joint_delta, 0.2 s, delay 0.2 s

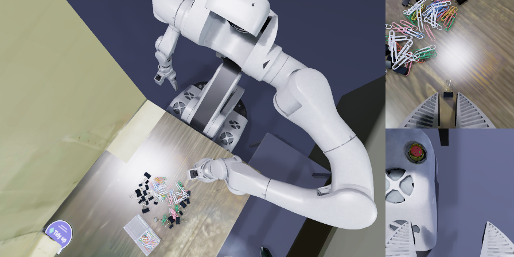R joints -114 -7 12 -117 3 -49 11, -17 -331 -233, 9 0 -100, 1 -100 0, 119. L joints -52 64 136 -137 -105 34 36, 357 131 37, 22 -22 -95, -69 -72 0, 28. Base. Camera 343 104 1047, -15 -10 -98, -55 83 0

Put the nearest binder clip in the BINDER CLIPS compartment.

L528465493523496474511501 B500500500
